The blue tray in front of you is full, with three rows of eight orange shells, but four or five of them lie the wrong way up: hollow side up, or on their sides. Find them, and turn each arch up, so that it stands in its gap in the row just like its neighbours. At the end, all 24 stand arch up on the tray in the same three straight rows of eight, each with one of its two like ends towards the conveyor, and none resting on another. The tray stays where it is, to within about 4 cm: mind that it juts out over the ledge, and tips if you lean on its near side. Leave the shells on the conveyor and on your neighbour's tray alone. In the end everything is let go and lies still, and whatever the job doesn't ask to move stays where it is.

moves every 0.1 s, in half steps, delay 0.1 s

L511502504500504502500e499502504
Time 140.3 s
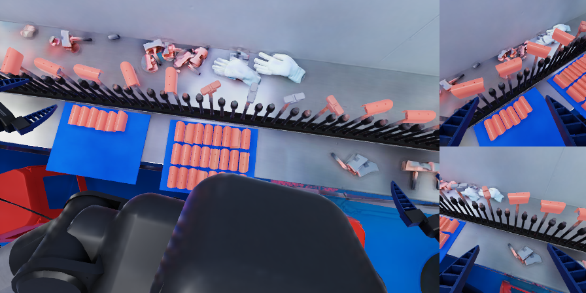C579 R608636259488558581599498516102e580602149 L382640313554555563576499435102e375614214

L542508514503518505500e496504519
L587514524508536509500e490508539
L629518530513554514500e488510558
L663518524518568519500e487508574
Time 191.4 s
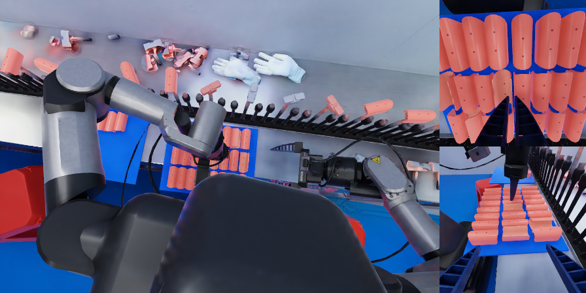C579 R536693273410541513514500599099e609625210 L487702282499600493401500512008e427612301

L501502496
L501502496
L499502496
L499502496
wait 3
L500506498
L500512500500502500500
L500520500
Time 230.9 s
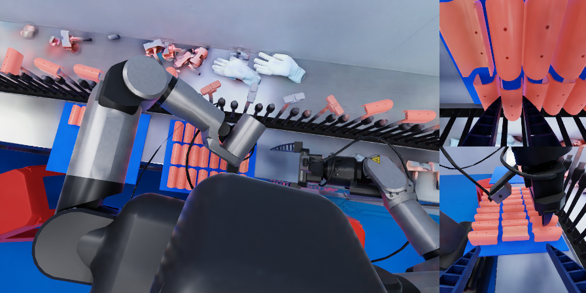C579 R536692274410541513514500599099e610625210 L511708300503597525401500511030e456606302

L500504500500500500514
hold
hold
L502500498500500500492
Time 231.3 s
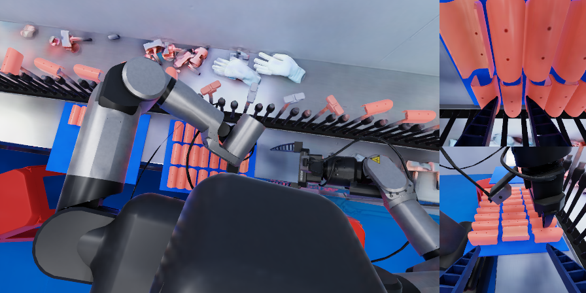C579 R536692274410541513514500599099e610625210 L511709300503597525401500511043e455608302

L502500498500500500491
L502500498500500500494
hold
hold
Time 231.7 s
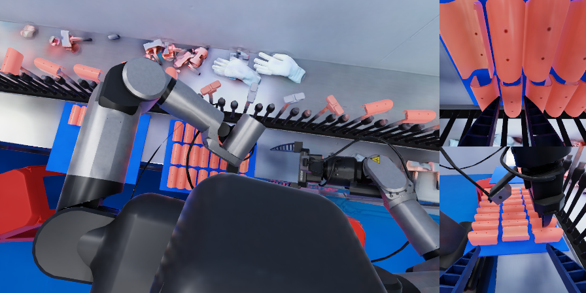C579 R536692274410541513514500599099e610625210 L511709300503597525401500511035e455608302

hold
L500488500
L500476500
L500480502
L498480502
L496474501
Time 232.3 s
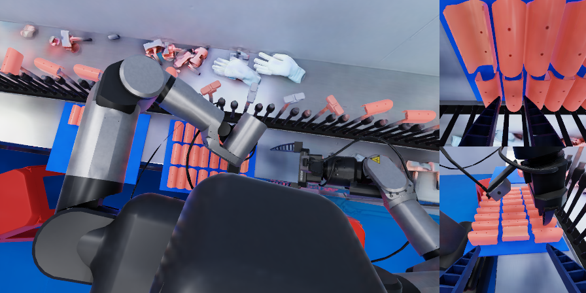C579 R536692274410541513514500599099e610625210 L511706300503597524401500511035e455606302

L501468504500500500475
L501468504500500500475
L498480502500500500485
L498492502
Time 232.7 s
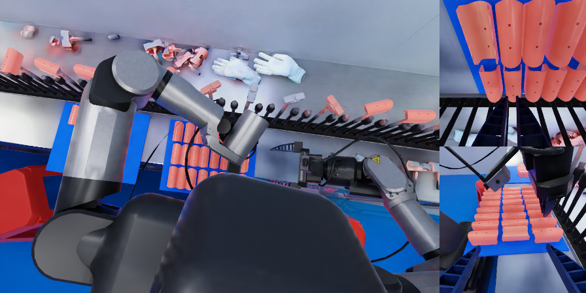C579 R536692274410541513514500599099e610625210 L511701300503597524401500510011e454603302

hold
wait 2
L512504479492500502500e508514498
L541514424468500505500e526548488
L564518370448502505500e540576479
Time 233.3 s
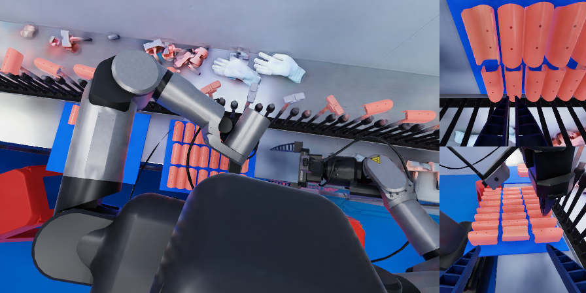C579 R536692274410541513514500599099e610625210 L512701296501598519401499511009e455604302

L556508382453500502500e534566478
L528502441476498501500e518532488
L507502486494500501500
hold
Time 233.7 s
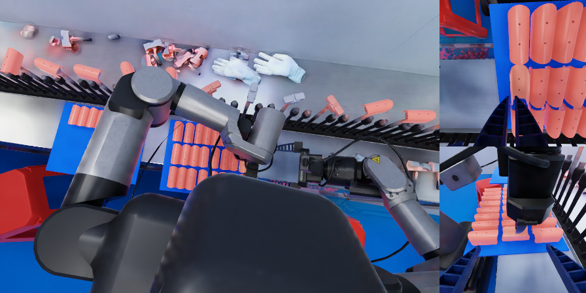C579 R536692274410541513514500599099e610625210 L521702279499600495401500511009e461614299

hold
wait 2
L500506498
L500512498
L500520498
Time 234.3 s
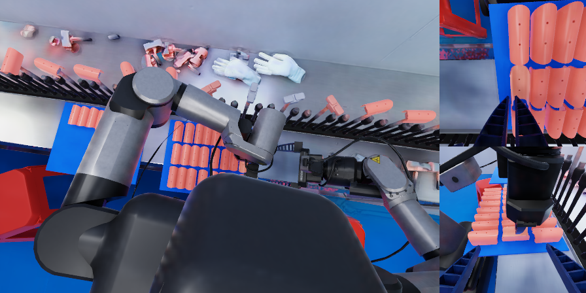C579 R536692274410541513514500599099e610625210 L521703279499600495401500512009e461614299

L502526498e508490500
L500524498e510486500
L498518502
L500512500
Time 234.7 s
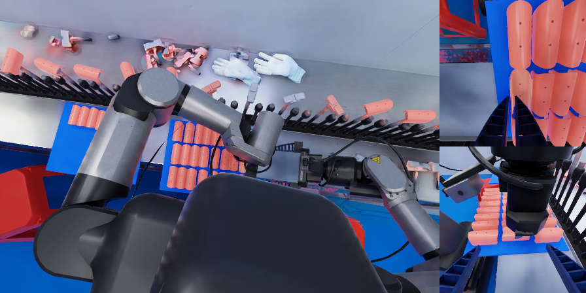C579 R536692274410541513514500599099e610625210 L521707279499600495401500512008e463614298

L502506498
L502502498498498498495
L502502498498498498495
hold
